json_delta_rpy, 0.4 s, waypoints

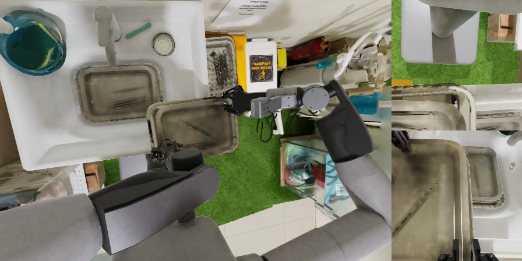R 374 -196 129, -2 78 -63, 100 7 5, 16. L 247 -8 139, -1 15 -99, -9 98 15, 17. Camera 397 20 738, -17 -21 -96, -4 -97 22

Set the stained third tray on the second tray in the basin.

{"right": {"position": {"x": -2.9, "y": 1.1, "z": 0.4}, "rotation": {"roll": 0.5, "pitch": -0.3, "yaw": -0.1}, "grip": 0.27}, "left": {"position": {"x": -0.1, "y": 0.0, "z": -0.1}, "rotation": {"roll": 0.0, "pitch": 0.1, "yaw": 0.0}, "grip": 0.00}}
